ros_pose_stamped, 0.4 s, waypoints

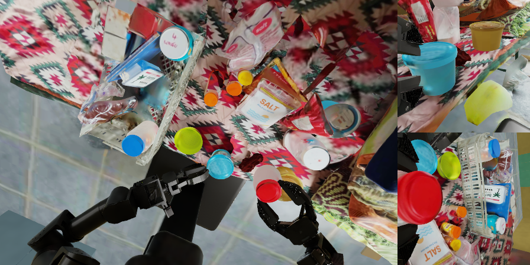R 297 -171 232, 23 81 -55, 96 -27 0, 73. L 177 14 86, 51 -70 -50, -29 41 -86, 31. Camera 610 91 797, -39 0 -92, 37 -91 -16
right_pose: {position: {x: 0.2967, y: -0.1710, z: 0.2316}, orientation: {x: -0.701, y: -0.530, z: -0.380, w: 0.288}}
right_gripper: {position: 0.0725}
left_pose: {position: {x: 0.1770, y: 0.0143, z: 0.0863}, orientation: {x: -0.266, y: 0.825, z: -0.473, w: 0.158}}
left_gripper: {position: 0.0312}

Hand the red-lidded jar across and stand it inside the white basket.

right_pose: {position: {x: 0.2974, y: -0.1308, z: 0.2331}, orientation: {x: -0.703, y: -0.528, z: -0.380, w: 0.289}}
right_gripper: {position: 0.0305}
left_pose: {position: {x: 0.1887, y: 0.0423, z: 0.1220}, orientation: {x: -0.266, y: 0.825, z: -0.473, w: 0.157}}
left_gripper: {position: 0.0319}
